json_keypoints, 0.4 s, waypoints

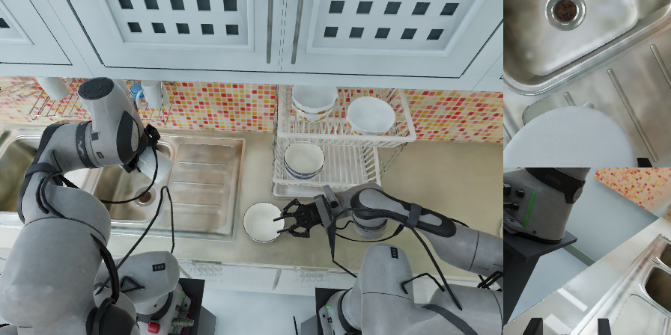R 244 -68 153, -29 93 -23, 81 37 45, 37. L 360 353 348, 15 6 -99, 87 -47 11, 80. Camera -114 -17 1105, 52 5 -85, 7 -100 -2
{"right": {"points": [279.3, -179.2, 180.2, 220.8, -78.3, 140.2, 267.1, -57.3, 166.1]}, "left": {"points": [341.7, 345.5, 466.0, 403.7, 329.7, 352.9, 316.6, 376.9, 342.4]}}

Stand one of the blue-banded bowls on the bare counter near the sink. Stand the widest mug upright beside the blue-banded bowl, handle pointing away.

{"right": {"points": [302.6, -158.6, 295.7, 248.4, -56.6, 252.5, 301.9, -40.3, 261.0]}, "left": {"points": [339.9, 296.6, 451.8, 374.0, 272.2, 335.5, 316.6, 285.6, 330.9]}}
